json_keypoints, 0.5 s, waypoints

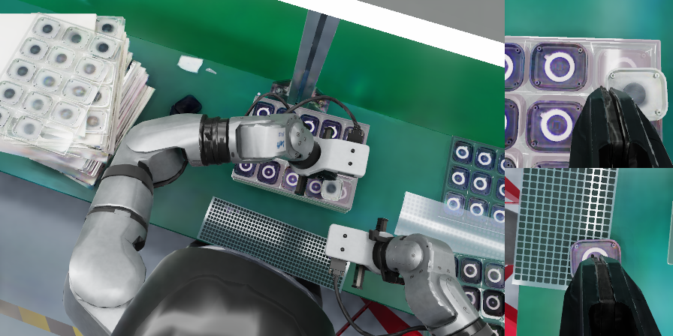R 176 -116 44, -9 41 -91, 98 21 -1, 0. L 280 -50 69, 9 -58 -81, -98 -19 2, 1. Camera 102 20 720, 20 9 -98, 43 -90 0
{"right": {"points": [186.7, -164.8, 152.9, 165.8, -118.0, 43.9, 185.3, -113.9, 43.7]}, "left": {"points": [269.2, 19.9, 165.8, 270.1, -51.8, 69.0, 290.9, -47.7, 68.5]}}

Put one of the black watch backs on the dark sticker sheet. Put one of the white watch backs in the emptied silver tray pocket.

{"right": {"points": [186.5, -164.8, 152.8, 165.8, -118.0, 43.9, 185.3, -113.8, 43.8]}, "left": {"points": [271.1, 15.7, 173.4, 273.7, -56.2, 76.9, 293.4, -52.7, 76.9]}}
